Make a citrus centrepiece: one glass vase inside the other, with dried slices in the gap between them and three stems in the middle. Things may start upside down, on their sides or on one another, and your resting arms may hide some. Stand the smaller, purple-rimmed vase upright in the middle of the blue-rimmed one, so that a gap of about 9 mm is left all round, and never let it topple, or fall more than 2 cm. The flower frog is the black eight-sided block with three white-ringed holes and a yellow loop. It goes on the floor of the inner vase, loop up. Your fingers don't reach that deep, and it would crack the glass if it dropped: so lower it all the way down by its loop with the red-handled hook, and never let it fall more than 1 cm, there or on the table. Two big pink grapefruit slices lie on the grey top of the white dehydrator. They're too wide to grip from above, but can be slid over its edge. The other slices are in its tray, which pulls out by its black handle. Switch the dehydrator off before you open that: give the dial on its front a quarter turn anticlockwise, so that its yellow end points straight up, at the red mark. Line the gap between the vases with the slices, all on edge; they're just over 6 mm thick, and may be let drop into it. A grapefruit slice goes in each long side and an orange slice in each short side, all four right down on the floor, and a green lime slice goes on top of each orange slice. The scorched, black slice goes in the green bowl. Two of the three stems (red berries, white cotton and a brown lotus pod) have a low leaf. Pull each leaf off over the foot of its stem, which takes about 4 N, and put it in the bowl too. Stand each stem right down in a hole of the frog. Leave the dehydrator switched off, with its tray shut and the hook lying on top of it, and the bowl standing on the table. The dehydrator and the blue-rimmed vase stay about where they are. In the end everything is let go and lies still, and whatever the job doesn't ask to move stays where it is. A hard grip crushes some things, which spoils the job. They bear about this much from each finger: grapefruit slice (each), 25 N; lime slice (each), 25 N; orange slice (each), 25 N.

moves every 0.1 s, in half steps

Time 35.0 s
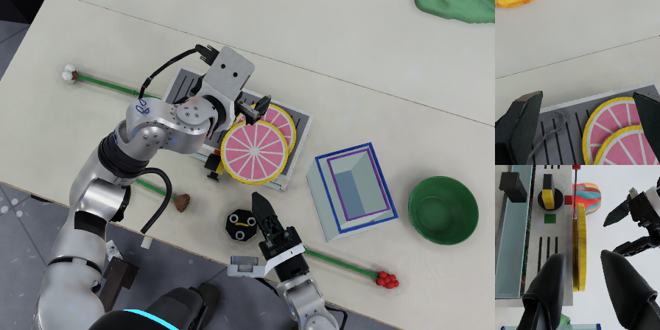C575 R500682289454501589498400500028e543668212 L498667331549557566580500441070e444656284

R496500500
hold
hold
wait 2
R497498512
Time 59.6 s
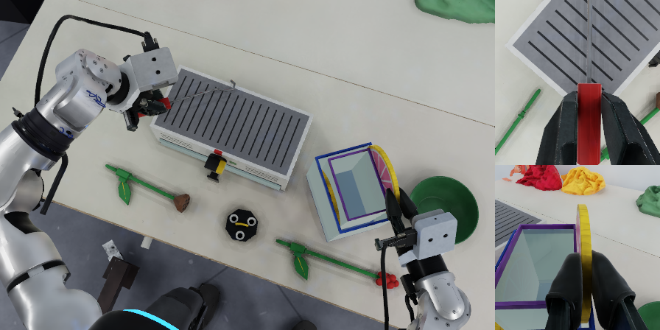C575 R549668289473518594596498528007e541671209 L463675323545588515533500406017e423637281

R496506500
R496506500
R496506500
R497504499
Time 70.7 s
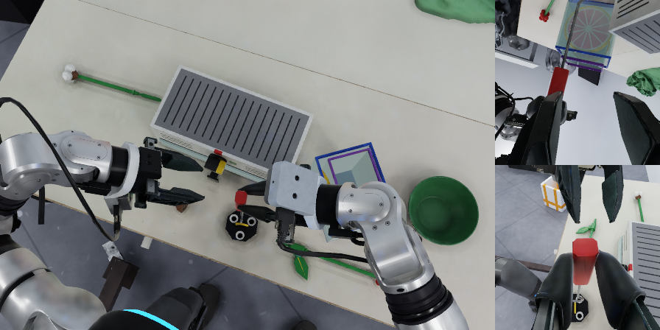C575 R494651281410541513513498599017e550638234 L482656287581558496486525596039e412643272

R501564530 L497544528468474517500e505482506
R501548522 L498530519475482513500
R499526512 L497532517474482516500
R499510503 L499532516473480519500
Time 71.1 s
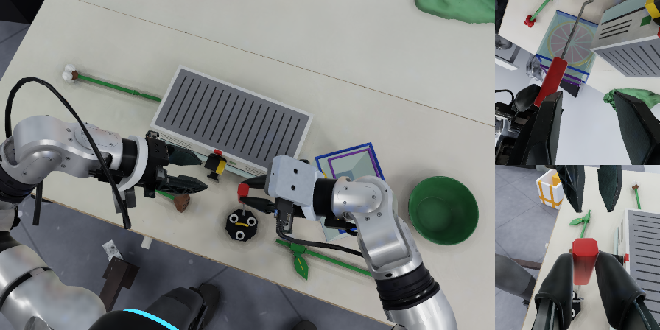C575 R494658284410542514515498599017e548642235 L482661292576565498472536589039e413641273

R497504499 L497528508476484515500
R497502499 L495528504476484515492
R497502499 L496524506480486514492
R497502499 L497520508480486514493
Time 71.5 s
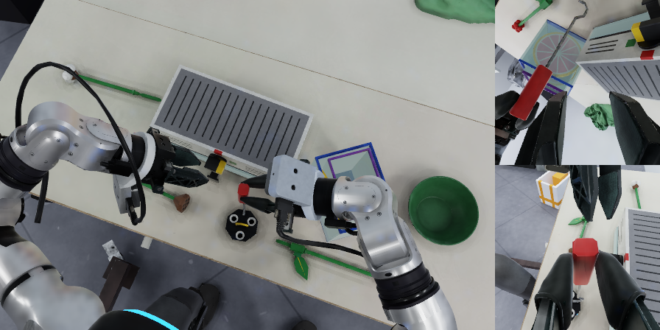C575 R494659284410542514515498599017e548642235 L481665293570572497460542581032e416640276

R497502499 L497518503483490512500
R497500499 L496514502483490512500
L496514502483488512500
L496516502482486513500
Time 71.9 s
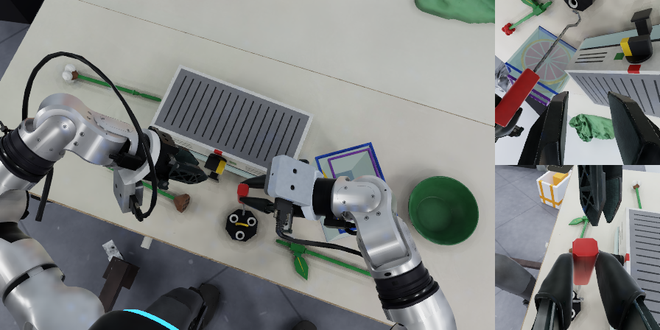C575 R494659284410542514514498599017e548643235 L480668294565576496452545576030e417639277

L498514501483488512500
L502506499489492505500
L502502499494496501500
hold
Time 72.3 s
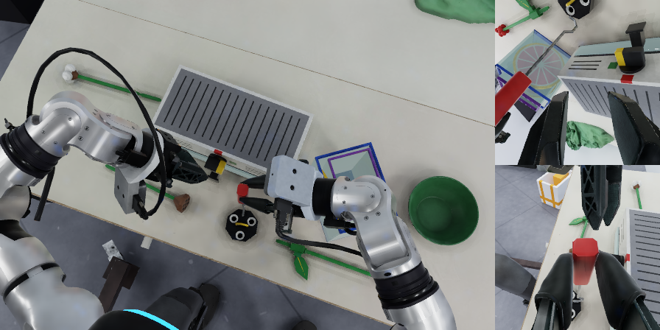C575 R494659284410542513514498599017e548643235 L480670295561579494446547570030e418638278

hold
hold
hold
hold
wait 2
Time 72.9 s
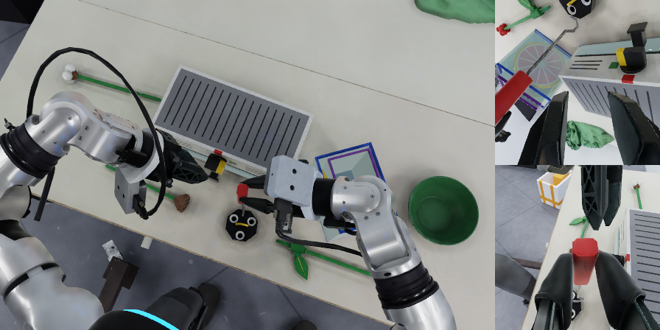C575 R494659284410542513514498599017e548643235 L480669295561579494446547569030e419638278

hold
R498514496 L497508503492490510500
R498530492503502501490 L494516507482478519500
R498530492 L492520506476470524500
R499518494 L490526502471468524500
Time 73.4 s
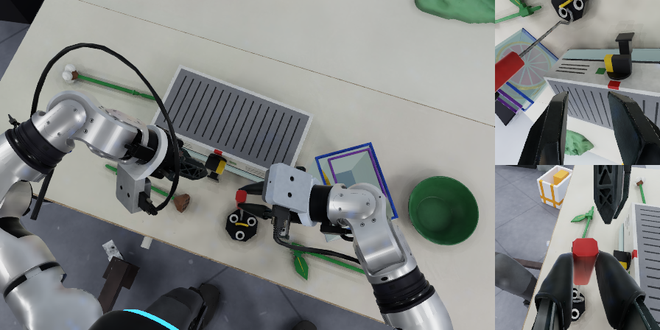C575 R493663283410541514514498599017e548645234 L479672296553584495433546558030e420636279

R502506499 L490526502473468523500
R504504498 L490526502475468522500
R503502492 L488524503478466523500
R503502488 L489522501480464523500
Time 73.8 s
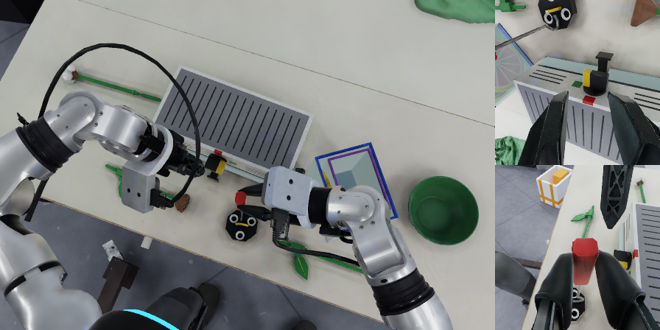C575 R493663282410542514514497599017e549645233 L476676297544590493418543539030e421636279

R501502484 L489522501481464522500
R499500483 L490520498483464521500
R499498483 L491520500485462520500
R498498486 L490518498487462519500
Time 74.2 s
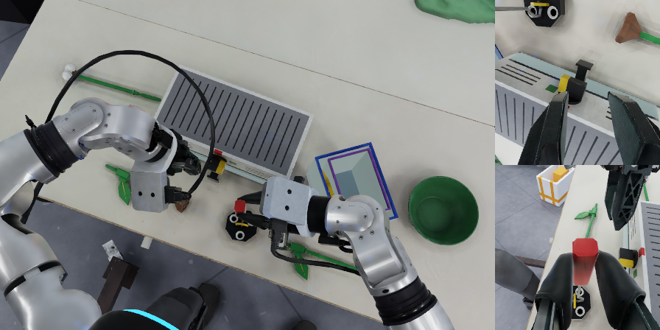C575 R493664279411543514514496599017e550645231 L474680297532594492406533511030e421636280

R500498491 L488518499489462518500
R501498497 L488520499490460518500
R503490501 L487522500493460519500
R503482501 L486522498493458519500
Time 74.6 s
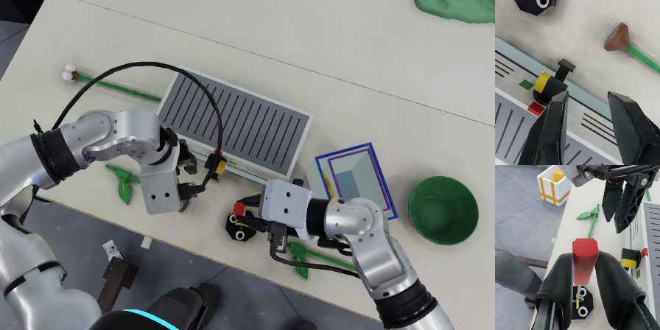C575 R493663279411543514514497599017e550645231 L471684297523597493403522486030e421636279

R503478501 L483522497495458518500
R504478500 L481522498497458517500
R502484499 L481522498499458518500
R502488499 L479520498501458517500
